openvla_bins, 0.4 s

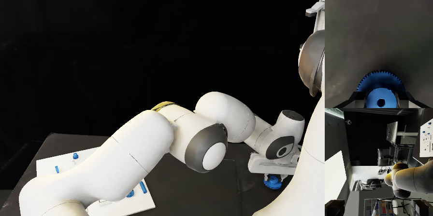R 370 -197 795, -92 29 -25, 10 82 57, 78. L 410 259 1150, -2 84 55, 100 5 -3, 33. Camera 880, 0 -84 -54

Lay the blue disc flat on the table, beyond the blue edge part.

128 128 128 128 128 128 255 128 131 130 129 128 129 73
